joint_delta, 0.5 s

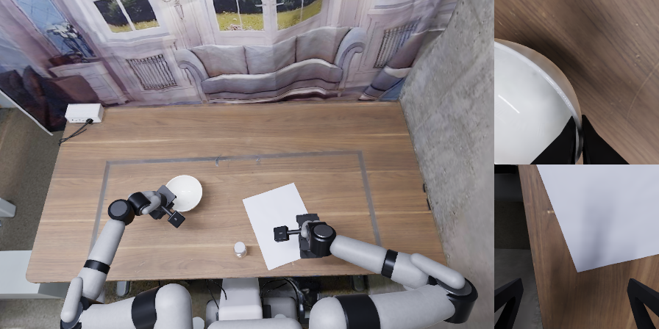R joints -54 74 -75 -142 -7 58 -59, 293 -184 140, -3 0 -100, 100 0 -3, 89. L joints -9 65 -9 -111 -32 -30 -70, 450 279 90, 17 -17 -97, -68 69 -24, 5. Camera 37 5 1221, 45 -1 -89, -4 -100 -1

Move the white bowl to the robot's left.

L501501500497501500500495
